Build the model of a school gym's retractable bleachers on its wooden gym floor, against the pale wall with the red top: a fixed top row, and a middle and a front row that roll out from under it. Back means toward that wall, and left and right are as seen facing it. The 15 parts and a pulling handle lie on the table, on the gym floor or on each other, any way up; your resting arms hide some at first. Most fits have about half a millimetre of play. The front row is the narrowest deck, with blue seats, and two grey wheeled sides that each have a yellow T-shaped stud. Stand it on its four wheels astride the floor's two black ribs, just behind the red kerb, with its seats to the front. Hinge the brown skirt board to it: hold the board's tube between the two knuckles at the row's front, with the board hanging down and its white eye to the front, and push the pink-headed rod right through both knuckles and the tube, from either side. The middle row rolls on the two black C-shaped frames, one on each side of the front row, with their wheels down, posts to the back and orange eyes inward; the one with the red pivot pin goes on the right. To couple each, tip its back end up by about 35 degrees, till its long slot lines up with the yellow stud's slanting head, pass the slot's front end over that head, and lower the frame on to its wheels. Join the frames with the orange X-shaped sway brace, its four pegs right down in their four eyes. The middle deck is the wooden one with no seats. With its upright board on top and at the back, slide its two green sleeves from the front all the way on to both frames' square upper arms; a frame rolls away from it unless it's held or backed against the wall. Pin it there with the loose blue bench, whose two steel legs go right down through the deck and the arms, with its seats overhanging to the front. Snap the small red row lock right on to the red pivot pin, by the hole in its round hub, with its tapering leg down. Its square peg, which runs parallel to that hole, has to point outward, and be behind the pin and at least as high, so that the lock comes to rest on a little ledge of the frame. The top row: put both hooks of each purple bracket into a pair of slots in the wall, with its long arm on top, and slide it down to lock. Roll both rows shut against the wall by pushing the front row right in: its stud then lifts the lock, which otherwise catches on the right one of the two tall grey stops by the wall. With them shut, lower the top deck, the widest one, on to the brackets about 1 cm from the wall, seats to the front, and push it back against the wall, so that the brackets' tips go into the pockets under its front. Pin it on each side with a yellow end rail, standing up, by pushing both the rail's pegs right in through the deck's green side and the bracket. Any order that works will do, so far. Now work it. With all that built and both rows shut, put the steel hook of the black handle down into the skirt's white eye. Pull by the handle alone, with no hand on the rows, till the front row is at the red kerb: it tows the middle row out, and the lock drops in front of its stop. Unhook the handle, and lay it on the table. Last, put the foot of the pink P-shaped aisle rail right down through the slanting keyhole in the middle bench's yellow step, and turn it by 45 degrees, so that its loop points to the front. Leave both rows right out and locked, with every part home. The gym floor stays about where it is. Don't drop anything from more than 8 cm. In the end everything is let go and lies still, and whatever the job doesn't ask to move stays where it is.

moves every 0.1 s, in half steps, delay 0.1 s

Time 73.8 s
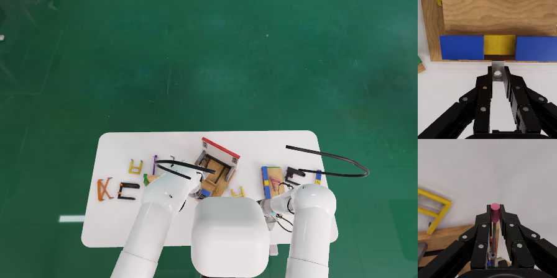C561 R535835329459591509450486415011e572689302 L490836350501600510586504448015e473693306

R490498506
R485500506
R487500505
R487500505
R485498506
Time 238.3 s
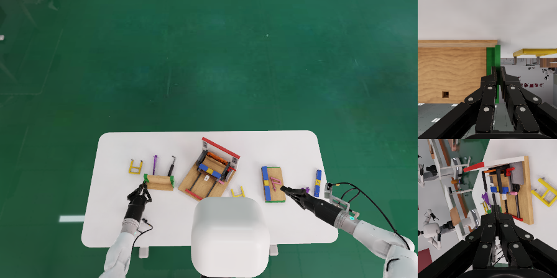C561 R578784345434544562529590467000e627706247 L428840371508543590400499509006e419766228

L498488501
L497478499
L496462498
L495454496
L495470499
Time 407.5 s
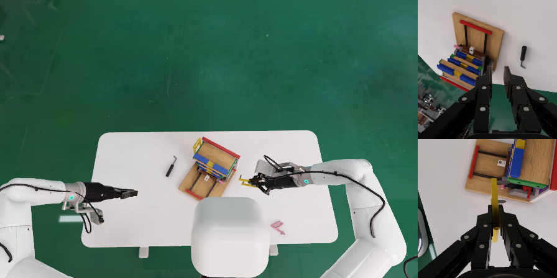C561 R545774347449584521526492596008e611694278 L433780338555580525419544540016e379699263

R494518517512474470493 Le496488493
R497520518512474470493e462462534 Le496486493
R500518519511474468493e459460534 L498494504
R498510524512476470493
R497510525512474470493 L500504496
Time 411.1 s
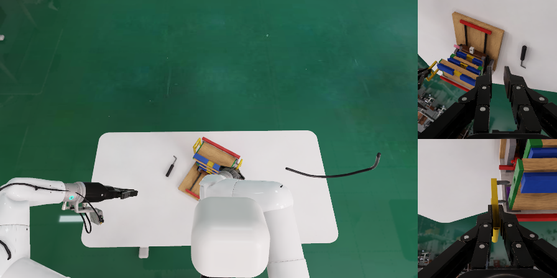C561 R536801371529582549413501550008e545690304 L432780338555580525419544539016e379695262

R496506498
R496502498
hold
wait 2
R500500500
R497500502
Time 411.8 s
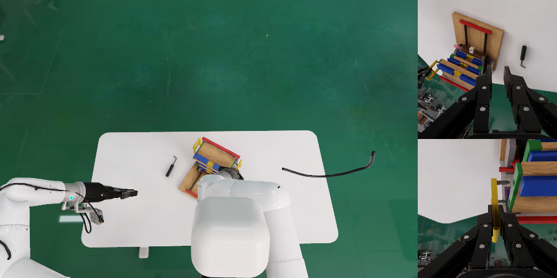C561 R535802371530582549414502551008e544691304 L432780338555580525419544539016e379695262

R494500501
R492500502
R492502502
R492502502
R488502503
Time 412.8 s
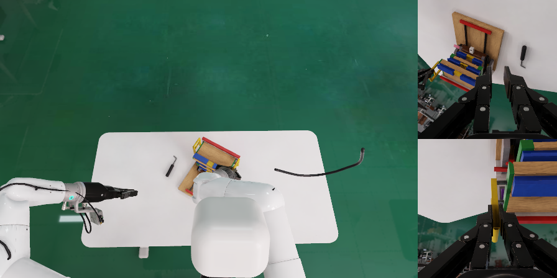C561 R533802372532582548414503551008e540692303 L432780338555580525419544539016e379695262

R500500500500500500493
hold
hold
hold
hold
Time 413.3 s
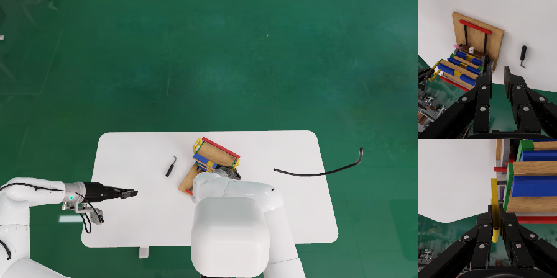C561 R533802372531582548414503551008e540692303 L432780338555580525419544539016e379695262

R498500501499500503493
hold
R495500503
R489502504
R487502505
R500500500
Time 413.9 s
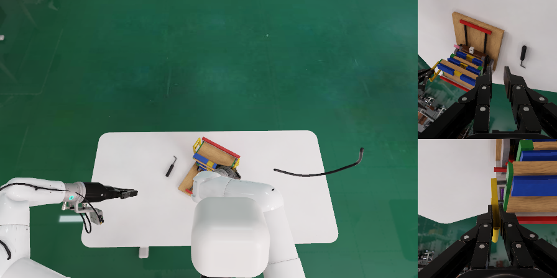C561 R533802372532582547415503552008e540692303 L432780338555580525419544539016e379695262

R500500500500500500493
hold
hold
hold
hold
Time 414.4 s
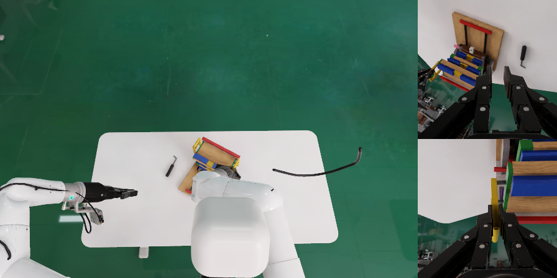C561 R533802372532582547415503552008e540692303 L432780338555580525419544539016e379695262

R504500500
R510500497
R513500495
R516498495
R514498496
R515496498
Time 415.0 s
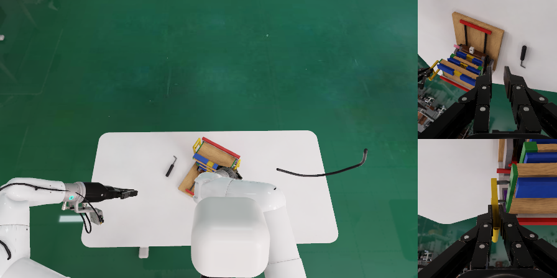C561 R534802371531582547414503551008e541691303 L432780338555580525419544539016e379695262

R511498498
R510498501
R507498500
R505498501
R505498501
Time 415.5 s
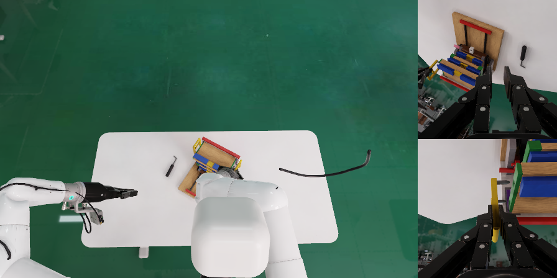C561 R536802371531582547414503552008e543691303 L432780338555580525419544539016e379695262

R504498500
R504498500
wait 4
R500500500501500502493
R497500499502500503493
R494500501
R492500502
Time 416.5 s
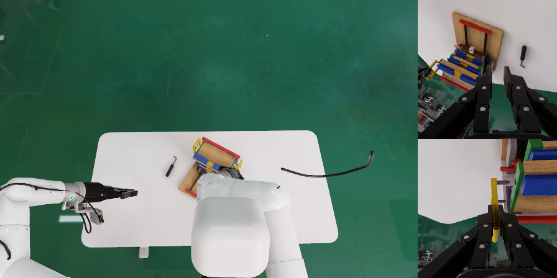C561 R536802371531582548415502552008e543691303 L432780338555580525419544539016e379695262

R489502502
R487504501
R484504500
R484504500
R482504501
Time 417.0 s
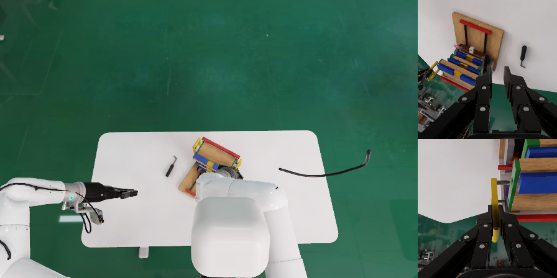C561 R535802372531582548415502552008e542691303 L432780338555580525419544539016e379695262

R480504502
R481504500
R478502502
R474502504
R471502506
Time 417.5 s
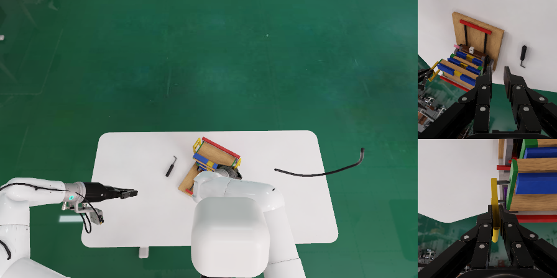C561 R534802372533582547415503553008e540692303 L432780338555580525419544539016e379695262

R467502508
R465502507503496505493
R500500500500500500493
hold
hold
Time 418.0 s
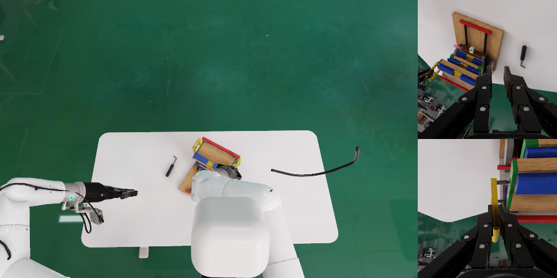C561 R535802373534582547415504553008e538693303 L432780338555580525419544539016e379695262

R495502499
R495500499
R495500499
R496500500
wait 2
R502500499
R505500497
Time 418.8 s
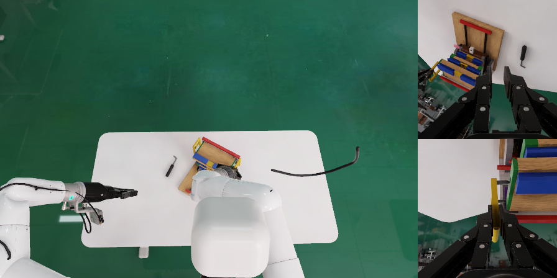C561 R534802372533582547415504553008e539692303 L432780338555580525419544539016e379695262

R508498498
R512498497
R511498498
R507500500
R505498501
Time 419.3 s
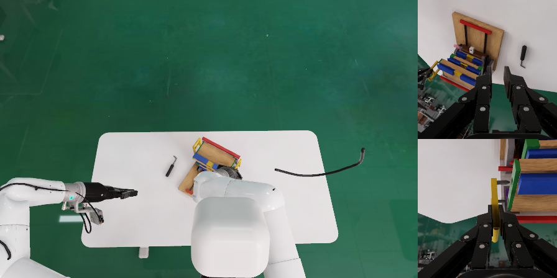C561 R535802372533582547415503553008e540692303 L432780338555580525419544539016e379695262

R505500501
R504500500
R504500500
R504500500
R504500500
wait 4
R501500495502500503493
R500502488504500507493
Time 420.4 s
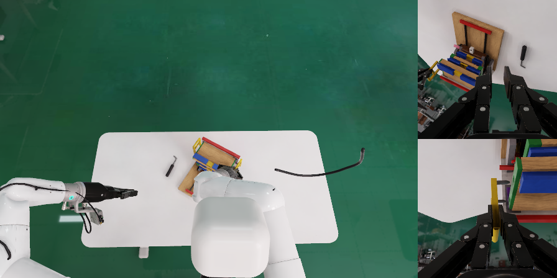C561 R535802371532582548415502553008e541692303 L432780338555580525419544539016e379695262

R501500495
R501498502
R497498502
R494498501
R490500503
R489500504
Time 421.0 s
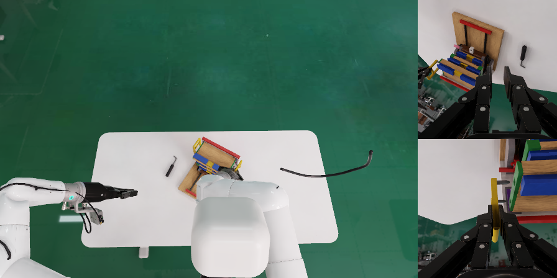C561 R535802371531582549415500553008e543691303 L432780338555580525419544539016e379695262

R488502503
R487504501
R485504502
R480502502
R482502501
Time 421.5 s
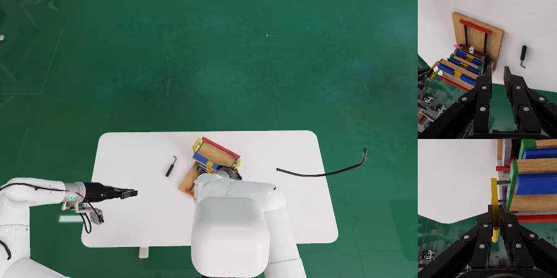C561 R534802371532582548416501554008e541692303 L432780338555580525419544539016e379695262

R479502503
R475502505
R472502507
R467500508
R466500509
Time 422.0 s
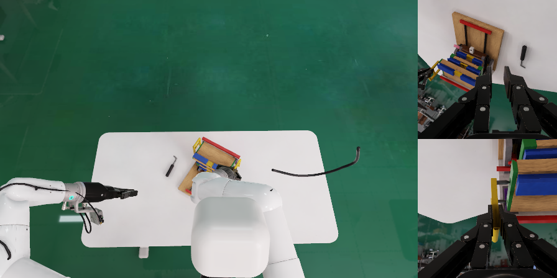C561 R534802372533582547416502555008e539693303 L432780338555580525419544539016e379695262

R500500500500500500493
hold
hold
R498498504
R498498504
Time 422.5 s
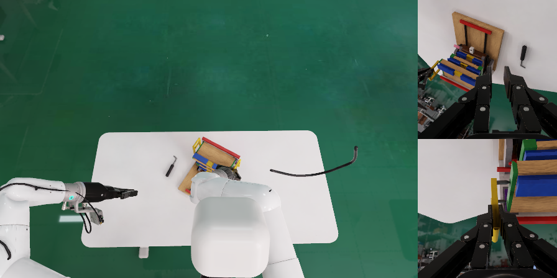C561 R534802372533582547416503555008e538693303 L432780338555580525419544539016e379695262

R501498502
R506498499
R508498498
R511498498
R508500498
R504500500
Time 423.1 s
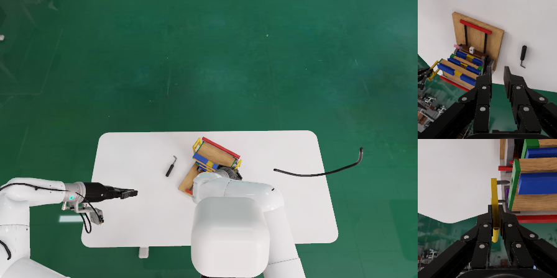C561 R535802371533582548416502554008e540692303 L432780338555580525419544539016e379695262

hold
hold
R501500495500498500493
R499500491499496503493
R501500495
hold
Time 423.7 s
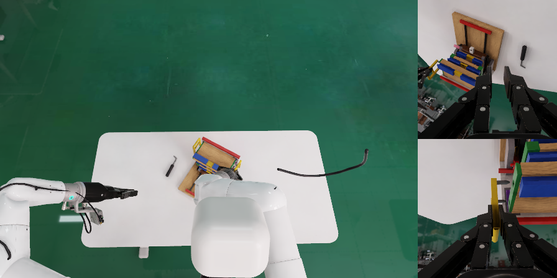C561 R535802370531582548415502553008e542691303 L432780338555580525419544539016e379695262

R496500500
R493500500
R491502501
R488504500
R488504500
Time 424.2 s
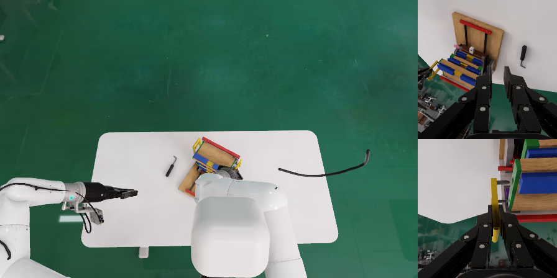C561 R535802371531582548415501553008e542691303 L432780338555580525419544539016e379695262

R488504500
R487502501
R482504501
R483502503
R481502504
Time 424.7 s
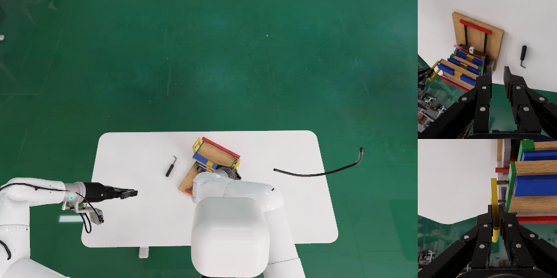C561 R533802372532582547416502554008e539692303 L432780338555580525419544539016e379695262

R478502506
R500500500500500500493
hold
hold
hold
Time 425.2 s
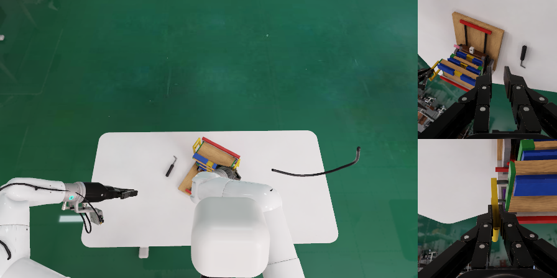C561 R533802372532582547416502554008e539692303 L432780338555580525419544539016e379695262

hold
R498500501
R497498502503498501493
R498498501
R502498499
R498500501
R493502504
